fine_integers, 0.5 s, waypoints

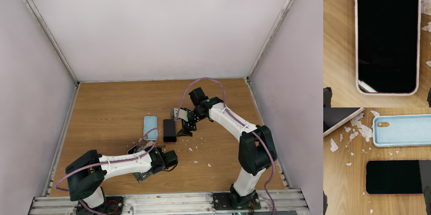R 320 -59 138, -1 64 -77, 100 0 -1, 87. L 153 101 53, 28 25 -93, 61 -79 -3, 87. Camera -123 17 952, 57 0 -82, -3 -100 -2
31968,-5894,13833,-18206,-18056,-6480,8748,15286,10119,5258,-27897,-9367,-5292,8729

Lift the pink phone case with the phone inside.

31969,-5895,13833,-18338,-18004,-6420,8880,16562,10177,2854,-28064,-9290,-5412,8880
